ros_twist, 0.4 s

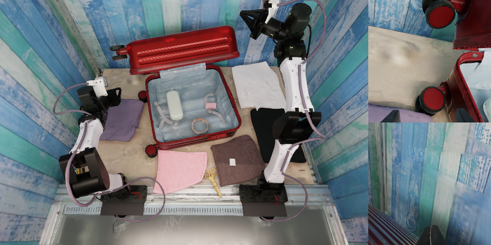R 530 -182 504, 60 80 8, 79 -60 8, 0. L 413 348 223, 90 -20 -37, -8 -94 33, 37. Camera -170 18 947, 50 2 -87, 0 -100 -2

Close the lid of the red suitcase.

right_twist: {linear: {x: 0.019, y: 0.092, z: 0.004}, angular: {x: -0.01, y: 0.02, z: 0.10}}
right_gripper: {position: 0.000}
left_twist: {linear: {x: 0.052, y: 0.002, z: -0.023}, angular: {x: -0.31, y: 0.13, z: -0.03}}
left_gripper: {position: 0.043}
